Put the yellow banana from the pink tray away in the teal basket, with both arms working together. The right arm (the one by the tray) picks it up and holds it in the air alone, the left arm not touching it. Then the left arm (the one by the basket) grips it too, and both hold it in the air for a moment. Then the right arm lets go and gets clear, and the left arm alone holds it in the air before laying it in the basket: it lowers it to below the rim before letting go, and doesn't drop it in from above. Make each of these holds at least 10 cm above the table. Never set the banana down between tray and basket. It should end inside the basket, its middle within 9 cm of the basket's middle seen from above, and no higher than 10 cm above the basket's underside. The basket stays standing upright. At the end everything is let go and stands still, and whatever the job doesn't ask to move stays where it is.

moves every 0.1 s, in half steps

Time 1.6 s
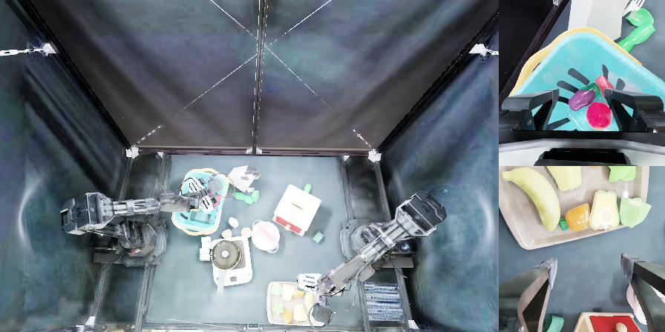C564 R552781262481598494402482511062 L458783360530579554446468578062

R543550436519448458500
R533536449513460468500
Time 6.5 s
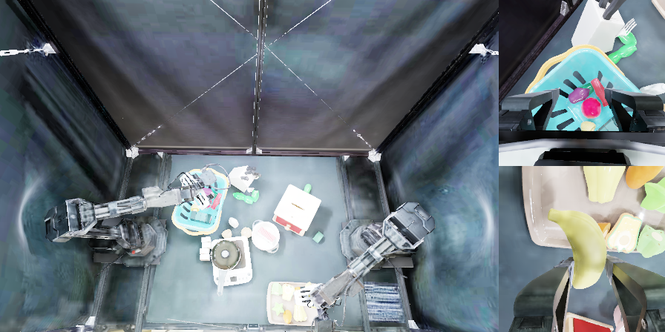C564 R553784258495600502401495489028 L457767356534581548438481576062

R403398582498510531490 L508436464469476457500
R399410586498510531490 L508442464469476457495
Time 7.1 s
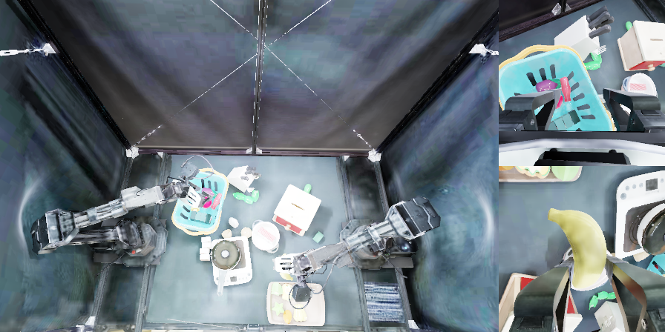C564 R526765283469595503405470496028 L457754345556576534424531557058

R388442598499510534490 L501462463469478460500
R387452602500512533490 L503464462469478460500
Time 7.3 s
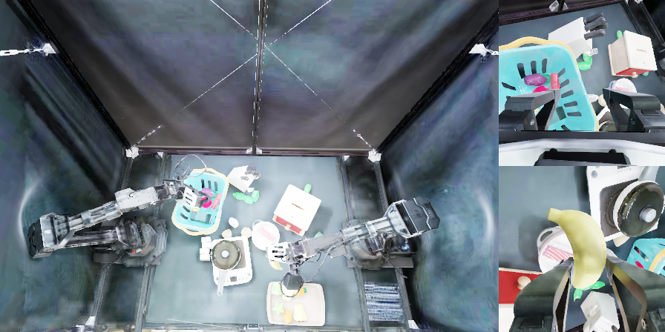C564 R517761292461592504408461498028 L457751342562572531424545548058

R387462602500512533490 L503464462469478460500
R385462604500510533490 L503464462470480462495
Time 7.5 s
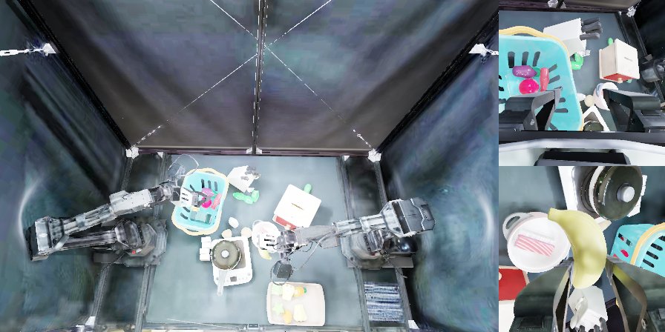C564 R508759300454588505412453500028 L457748340568567530427558536057

R387462602500510533490 L503464462471482460495
R387462605498512531490 L504470463476486467500
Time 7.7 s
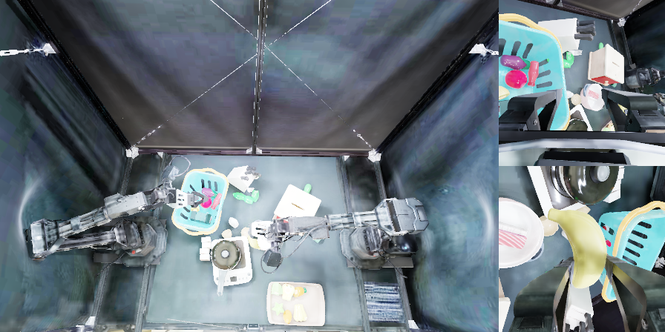C564 R501757307448585506415448502028 L456745337573562529431567528054

R388460604500510533490 L503476470481488474500
R387458605500510533490 L505486480489496485500
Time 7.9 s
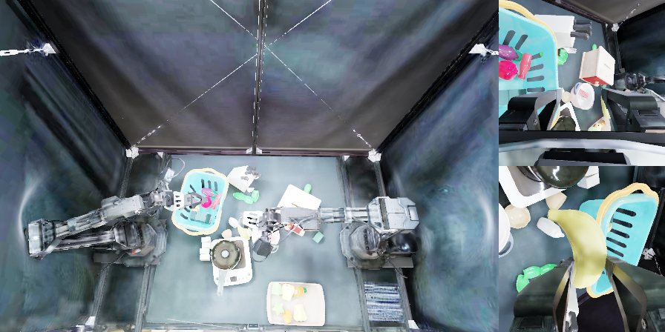C564 R490755318440580508420440504028 L456743334577557529437575518054

R388456607500512533490 L505494491498500493500
R390456605499512534490 L506498497
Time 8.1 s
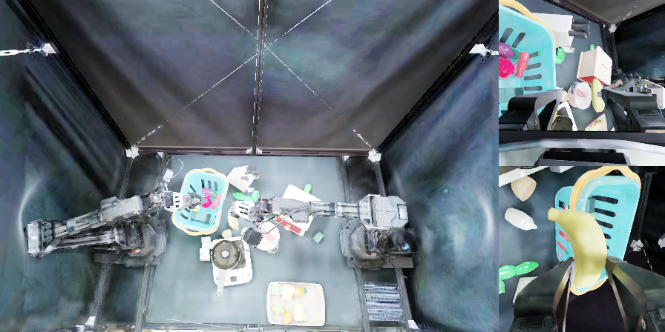C564 R480754326434575510425434506028 L456742334578556529438577517054

R393456605499510534490 L506498497
R405456592500508530490 L507498495
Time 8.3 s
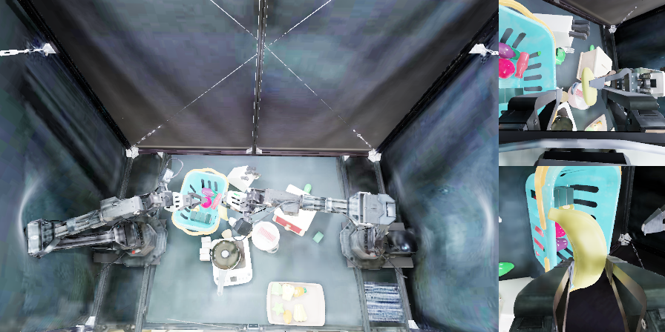C564 R472752335429569511431428508028 L456742334578556529438577517054

R421456580500508527490 L505498494
R451462547499506518490 L504498498
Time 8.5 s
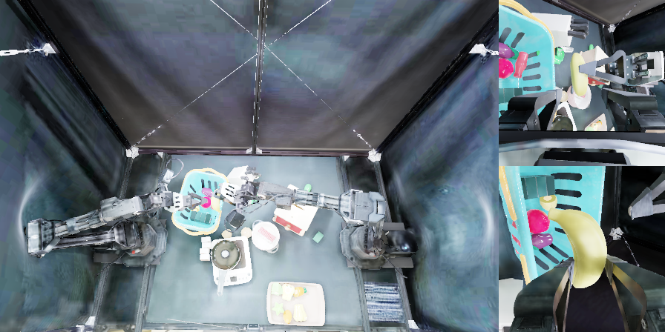C564 R466751341426566513435425509028 L457742334578556529439577518054

R476464524501504514490
R489466509500502508490
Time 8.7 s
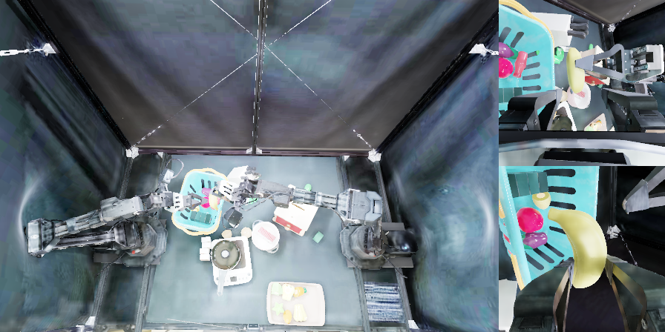C564 R465751342425565513436424510028 L457742334578556528439577518054

R492466506500502508490
R493470505502502507490
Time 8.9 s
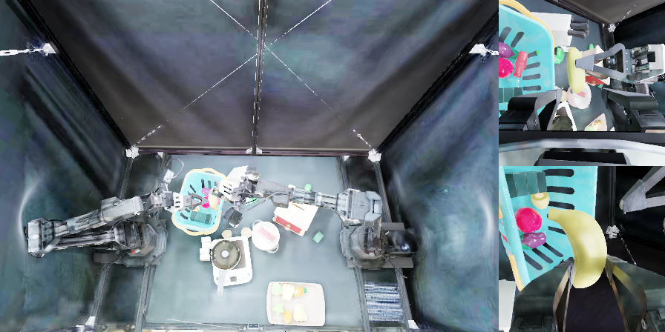C564 R464751342425564513436423510028 L457742334578556528439577518054

R496472504500502506490
R496476504500502506490
